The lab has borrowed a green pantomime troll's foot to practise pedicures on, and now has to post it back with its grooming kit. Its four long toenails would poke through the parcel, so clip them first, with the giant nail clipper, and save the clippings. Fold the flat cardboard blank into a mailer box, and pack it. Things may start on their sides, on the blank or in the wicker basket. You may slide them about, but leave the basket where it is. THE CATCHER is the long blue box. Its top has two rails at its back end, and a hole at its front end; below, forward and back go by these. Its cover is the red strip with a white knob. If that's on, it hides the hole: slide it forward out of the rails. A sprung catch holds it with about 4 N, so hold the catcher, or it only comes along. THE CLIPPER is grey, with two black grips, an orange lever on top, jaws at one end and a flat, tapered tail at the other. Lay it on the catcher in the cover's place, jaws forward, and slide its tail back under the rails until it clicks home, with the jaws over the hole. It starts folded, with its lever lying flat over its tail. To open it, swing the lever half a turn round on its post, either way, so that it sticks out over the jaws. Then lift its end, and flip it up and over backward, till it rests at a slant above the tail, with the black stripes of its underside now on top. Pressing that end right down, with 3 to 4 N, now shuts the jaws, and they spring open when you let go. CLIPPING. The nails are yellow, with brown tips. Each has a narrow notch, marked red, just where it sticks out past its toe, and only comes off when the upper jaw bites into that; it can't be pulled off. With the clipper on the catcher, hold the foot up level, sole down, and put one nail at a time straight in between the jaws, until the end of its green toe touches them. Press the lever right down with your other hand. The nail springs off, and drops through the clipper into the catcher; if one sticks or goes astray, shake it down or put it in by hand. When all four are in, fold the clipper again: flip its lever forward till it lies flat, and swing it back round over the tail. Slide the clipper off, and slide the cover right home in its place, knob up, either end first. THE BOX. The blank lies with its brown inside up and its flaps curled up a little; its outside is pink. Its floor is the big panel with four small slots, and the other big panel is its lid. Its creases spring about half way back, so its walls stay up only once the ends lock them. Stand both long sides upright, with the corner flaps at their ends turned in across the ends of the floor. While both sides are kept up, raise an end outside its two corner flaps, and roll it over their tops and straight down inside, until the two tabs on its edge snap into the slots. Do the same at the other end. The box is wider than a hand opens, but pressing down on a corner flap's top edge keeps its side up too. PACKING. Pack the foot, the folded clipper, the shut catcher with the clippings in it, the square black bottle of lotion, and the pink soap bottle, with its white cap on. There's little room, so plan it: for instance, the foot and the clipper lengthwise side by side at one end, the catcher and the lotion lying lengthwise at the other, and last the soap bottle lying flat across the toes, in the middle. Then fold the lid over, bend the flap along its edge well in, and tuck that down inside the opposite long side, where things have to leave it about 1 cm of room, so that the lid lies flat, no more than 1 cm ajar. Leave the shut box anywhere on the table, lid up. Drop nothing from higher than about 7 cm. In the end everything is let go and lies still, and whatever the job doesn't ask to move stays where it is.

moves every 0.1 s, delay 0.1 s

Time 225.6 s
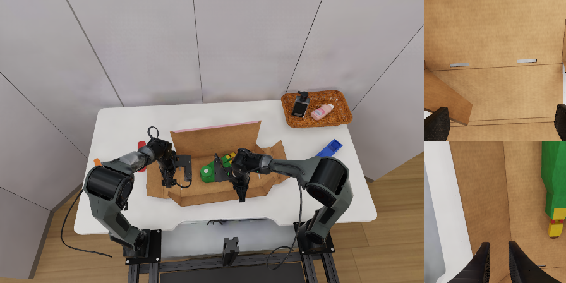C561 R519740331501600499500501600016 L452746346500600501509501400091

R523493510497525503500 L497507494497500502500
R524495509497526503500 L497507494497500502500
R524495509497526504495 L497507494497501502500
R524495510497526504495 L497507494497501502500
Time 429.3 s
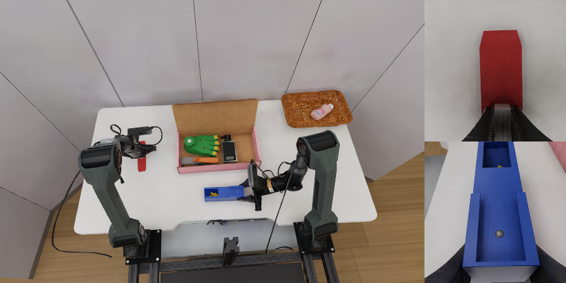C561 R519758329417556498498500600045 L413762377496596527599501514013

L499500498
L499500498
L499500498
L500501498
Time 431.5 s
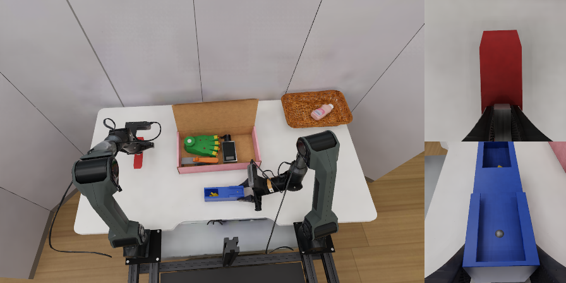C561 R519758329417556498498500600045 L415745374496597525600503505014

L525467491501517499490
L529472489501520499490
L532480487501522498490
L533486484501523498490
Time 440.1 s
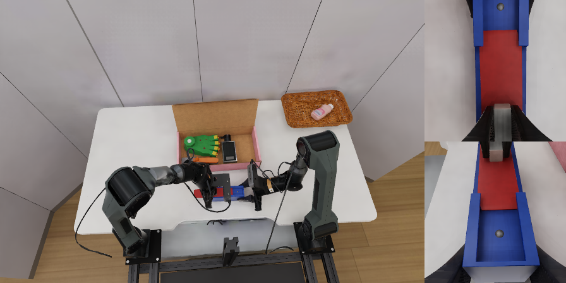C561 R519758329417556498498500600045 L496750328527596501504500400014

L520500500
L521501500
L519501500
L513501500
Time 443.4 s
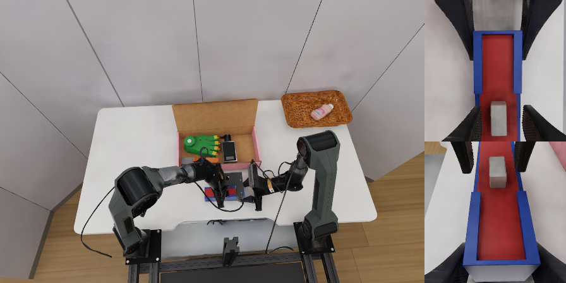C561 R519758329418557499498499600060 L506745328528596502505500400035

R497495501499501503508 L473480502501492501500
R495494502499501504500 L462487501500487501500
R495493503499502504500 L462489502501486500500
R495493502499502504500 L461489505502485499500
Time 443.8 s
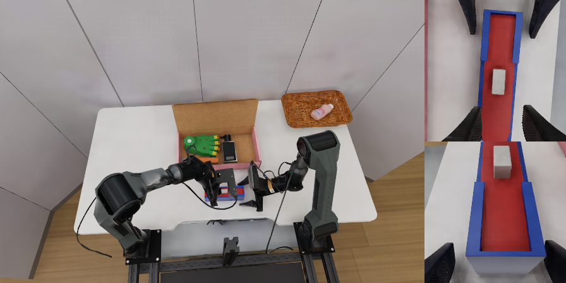C561 R520759328419559498496498600078 L497738327527596504515500401035

R495493502499502504500 L460488507503484498500
R495493502499502504500 L464489507503485498500
R494493502503500500500 L463489506503484498500
R492493502507498497500 L460488506503483498500
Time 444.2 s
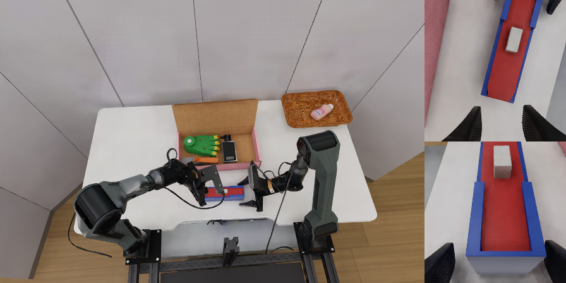C561 R520759328420559498496498600078 L485735327528596510532501405035

R492493502508498495500 L464489506503485499500
R493494503509497493500 L462489506502485499500
R493494503511497492500 L459490505502484499500
R493494503510497493500 L462491502501486499500
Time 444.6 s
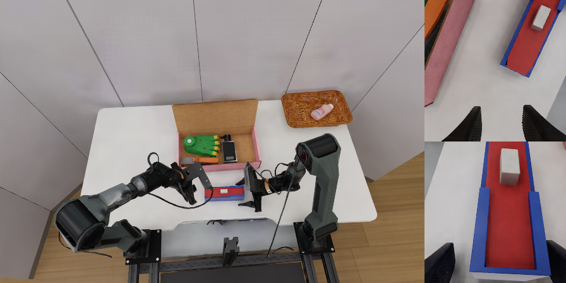C561 R519759328425566501492490599078 L473732329528594518549502413035

R492494503510497492500 L460492501501485500500
R491494503511497491500 L457491501501484500500
R491494503510498492500 L461492500501486500500
R491494503510499491500 L460492500501485500500
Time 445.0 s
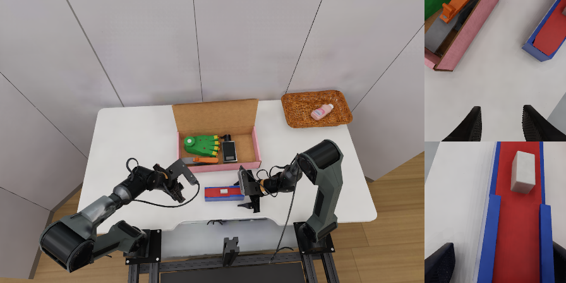C561 R518759328433574505485479597078 L461729329526593525564502423035

R490493503509499490500 L458491500501485500500
R490493504509499491500 L462492499500486500500
R487492507508501490500 L462492498500486500500
R484491508507502489500 L460492498500485499500
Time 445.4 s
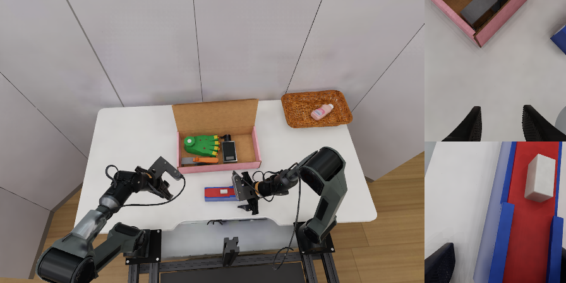C561 R517759327445583511478473594078 L448726330522593531577503436035

R484490507506502490500 L464493498500487499500
R484490506503505491500 L467493497500488498500
R484490506500506492500 L470493497500489498500
R484490505499507493500 L472493497500490499500
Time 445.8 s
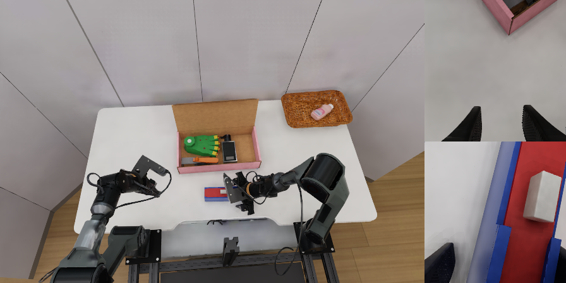C561 R515759327459590516475472593078 L436724330518592535587502451035

R486491505499506496500 L480494497500493499500
R486491504497507496500 L484494498500494499500
R486492504495509496500 L486493499500495499500
R485493502494508496500 L487493500501495500500
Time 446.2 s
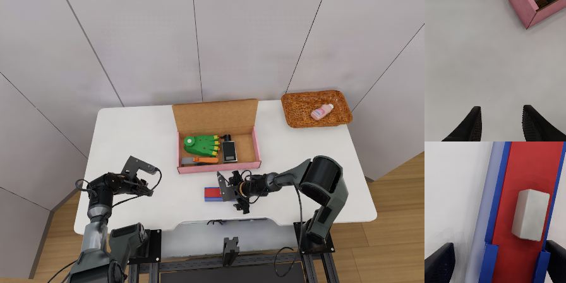C561 R513758328470594517478476594078 L429724329516592536591500460035

R487495501495507497500 L489493500501496500500
R489495502497504500500 L493494500
R488495503494507499500 L498495499
R485495503491511497500 L500495499
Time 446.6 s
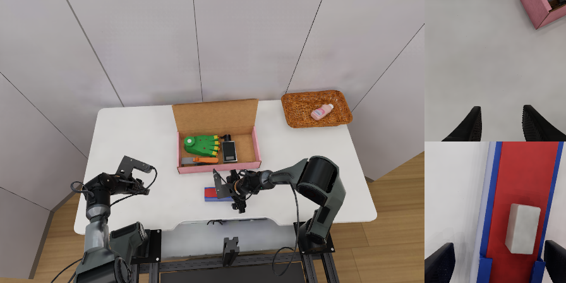C561 R511757328477596513482483597078 L426723329514592538593500464035

R486495504492510498500 L500496499
R488495503490510498500 L500496499
R487495503488511498500 L500496499
R488495504491509499500 L500496499
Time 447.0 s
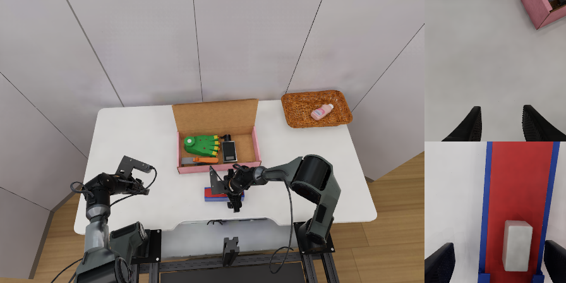C561 R509757327483599504491495599078 L426723329514592538593500464035

R491496504496506501500 L500496499
R494497505500503502500 L500496500
R493496506501502503500 L500497500
R493496507501502502500
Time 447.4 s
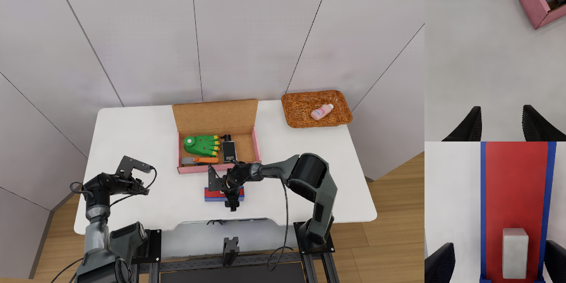C561 R508756326486599498495502600078 L426722329514592538593500464035

R493496507502502502500
R492496507502503503500
R493497507502503503500
R493497507502503503500
R493497506502502502500
R494497506501502502500
R494497506501502502500
R493496507502503503500
R493496507502502503500
R493496507502502503500
R493496507502502503500
R493496507502502503500
R493496507502502503500
R493496506502502503500
R493496506502502502500
R494497506501502502500
R494497506501502502500
R494497505501502502500
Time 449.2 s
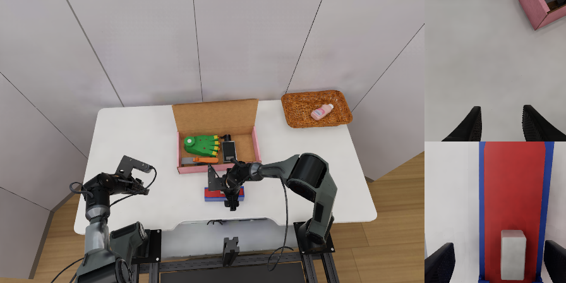C561 R508756326486599498495502600078 L426722329514591538593500464035

R494497505502502502500
R494497505502502502500
R495497505501502502460
R495497505501502502460
R495497505501502502460
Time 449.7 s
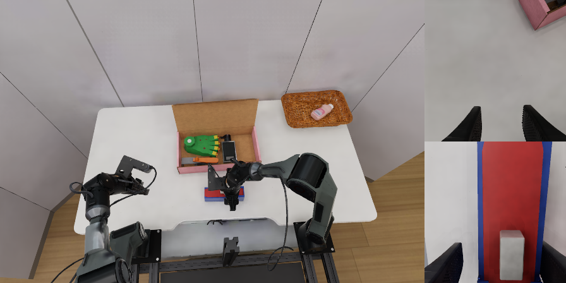C561 R507756327486599498496502600055 L426722329514591538593500464035

R495497505501502502460
R495498504501502502460
R495498504501502502460
R495497505
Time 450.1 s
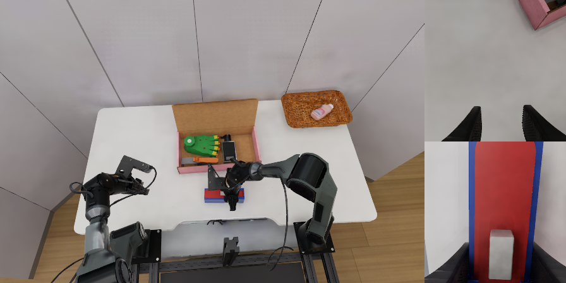C561 R508756327486599498496502600046 L426722329514591538593500464035

R495497505
R495498504
R495498504
R495497505
R495498504
R495498504
R495497505
R495497504
R495498504
R495498504
R495497504
R495497504
R495498504
R495498504
R495497504
R495497504
R495498504
R495498504
R495497504
R495497504
R495498504
R495498504
R495497504
R495497504
R495489504
R495480504
R495464507502503502490
R494450510503505503490
R495449515503509504490
R498453518503511503490
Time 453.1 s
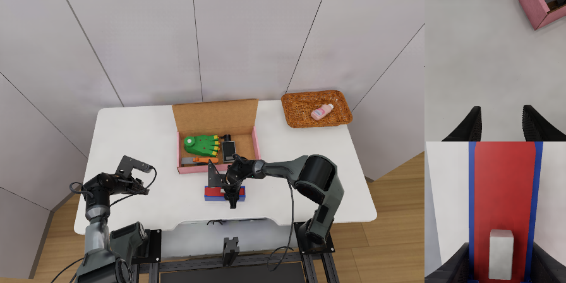C561 R508747327487599497499503600046 L426722329514591538593500464035

R502464521503514503490
R504470524503516502490
R505476528503520502490
R506479531504523503490
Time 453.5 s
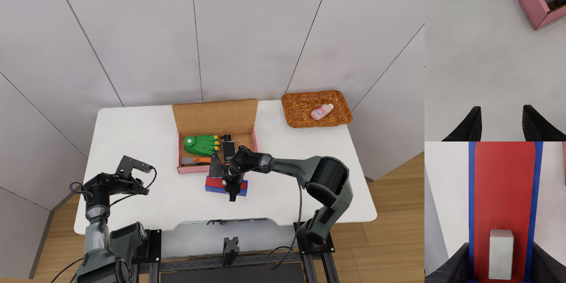C561 R510738331487599498513503599046 L426722329514591538593500464035

R507483533504525503490
R507485534504525503490
R507487534504525503490
R507489534504525503490
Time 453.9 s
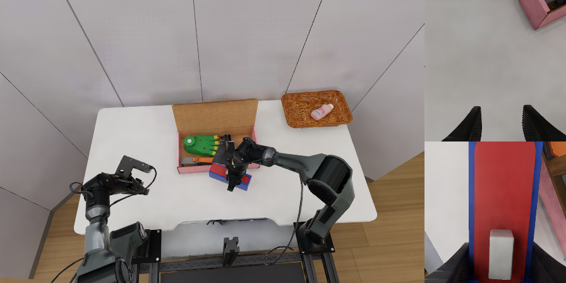C561 R513736339488599502538503593046 L426722329514591538593500464035

R508491534504525502490
R508492534504526502490
R509493535504526501490
R509493535503525501490
